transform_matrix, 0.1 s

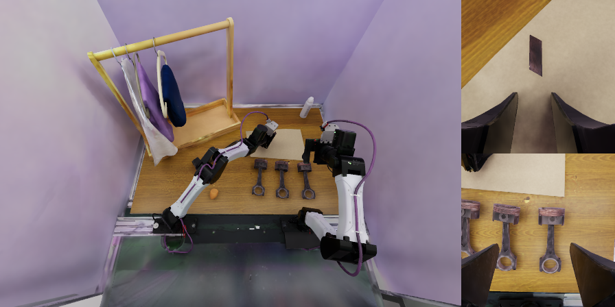R 249 -326 251, 70 1 -71, 1 -100 0, 85. L 482 -186 30, 63 -63 -45, -71 -70 0, 40. Camera -143 40 976, 49 0 -87, -1 -100 0
right matrix: 0.714 0.015 0.700 0.249 0.008 -1.000 0.013 -0.326 0.700 -0.004 -0.714 0.251; gripper: 0.085
left matrix: 0.316 -0.710 0.630 0.482 -0.321 -0.705 -0.633 -0.186 0.893 -0.002 -0.450 0.030; gripper: 0.040

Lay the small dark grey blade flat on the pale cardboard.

left matrix: 0.261 -0.716 0.648 0.457 -0.269 -0.698 -0.663 -0.162 0.927 -0.001 -0.375 0.104
